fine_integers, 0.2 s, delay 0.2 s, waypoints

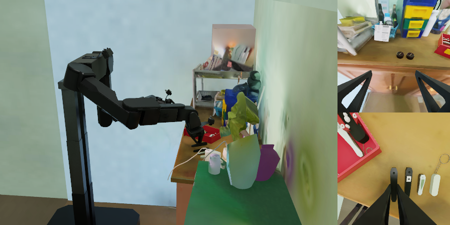R 593 -201 30, 25 12 -96, 38 -93 -2, 13. L 450 235 41, 94 2 -35, 3 -100 2, 99. Camera 605 -1768 761, -10 93 -34, 99 10 0
59332,-20078,3019,-29842,-5787,-4193,1328,45006,23491,4137,25763,535,17894,9929

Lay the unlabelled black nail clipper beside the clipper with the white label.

59086,-20234,1742,-30014,-5818,-3977,0,45008,23491,4143,25760,535,17899,9932
